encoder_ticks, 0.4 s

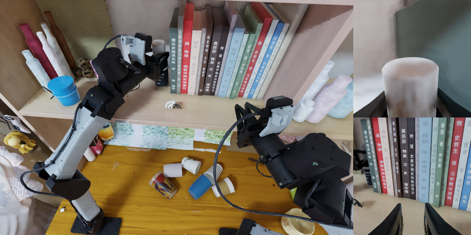R joints 57 54 95 -34 35 -4, 199 -179 560, 92 37 11, 37 -93 0, 26. L joints -32 97 130 -23 0 0, 397 61 596, 84 -53 16, -53 -85 0, 41. Camera -130 -31 868, 67 5 -74, 8 -100 1
2698,2659,3124,1667,2448,1998,26,1686,3157,3525,1783,2050,2044,41

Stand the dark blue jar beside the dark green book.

2698,2659,3124,1667,2448,1998,26,1677,3116,3425,1849,2046,2042,0
